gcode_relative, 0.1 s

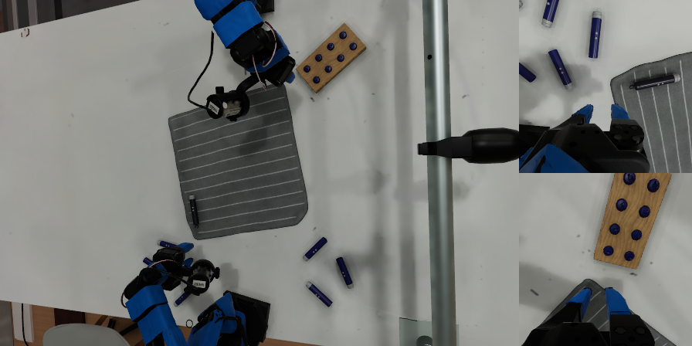R -97 -149 68, -2 4 -100, -83 56 4, 15. L 102 185 62, 2 -2 -100, -3 -100 2, 22. Camera -263 -25 665, 34 7 -94, -94 -1 -34

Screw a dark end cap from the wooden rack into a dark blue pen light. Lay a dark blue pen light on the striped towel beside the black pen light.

T1 G91 G1 X-6.3 Y-3.0 Z-0.9 A-0.6 B-0.4 C2.7 S13.6
T2 G91 G1 X6.7 Y8.0 Z-2.7 A-0.5 B-0.6 C3.6 S22.7
